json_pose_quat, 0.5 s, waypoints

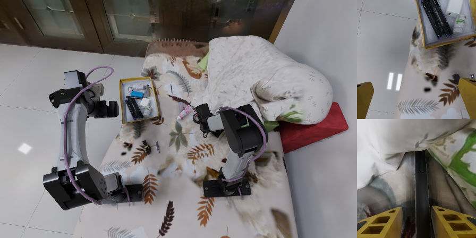R 315 -254 15, 44 -54 -72, -78 -63 -1, 31. L 276 275 234, 45 -1 -90, 2 -100 2, 94. Camera -179 -8 868, 54 -3 -84, -5 -100 0
{"right": {"position": [0.315, -0.254, 0.015], "rotation": [0.158, 0.837, -0.400, 0.339], "gripper": 0.031}, "left": {"position": [0.276, 0.275, 0.234], "rotation": [0.008, 0.973, 0.010, 0.229], "gripper": 0.094}}

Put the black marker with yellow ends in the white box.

{"right": {"position": [0.310, -0.258, 0.014], "rotation": [0.166, 0.836, -0.400, 0.337], "gripper": 0.032}, "left": {"rotation": [0.008, 0.973, 0.009, 0.229]}}
